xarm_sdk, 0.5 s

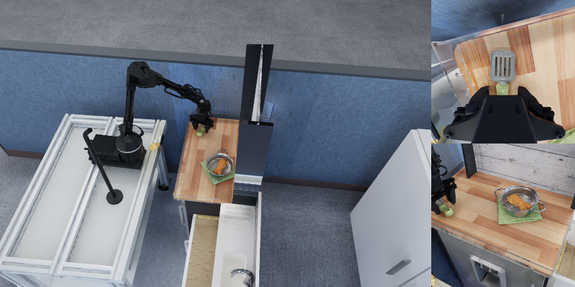R 238 169 27, 0 0 -100, 97 -23 0, 40. Camera 404 -693 1028, -8 62 -78, 99 13 0
arm.set_servo_cartesian([238.2, 168.6, 27.2, 179.9, 0.1, 76.9])
arm.set_gripper_position(689)

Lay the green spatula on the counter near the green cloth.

arm.set_servo_cartesian([237.6, 168.0, 17.4, 180.1, 0.5, 76.9])
arm.set_gripper_position(0)
